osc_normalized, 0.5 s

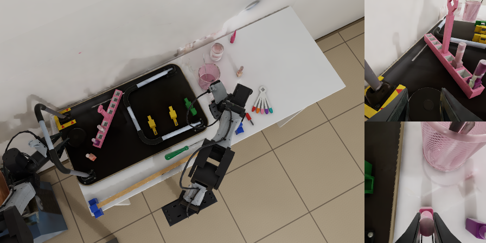R 312 -528 65, 57 2 -82, 4 -100 0, 14. L 441 74 99, 41 -87 -26, -91 -42 0, 36. Camera 15 -224 1249, 23 -12 -97, -45 -89 0

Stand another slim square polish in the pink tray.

[0.008, 0.018, 0.256, 0.003, 0.002, 0.010, 0.92, 0.000, 0.000, 0.000, 0.000, 0.000, 0.000, 0.26]
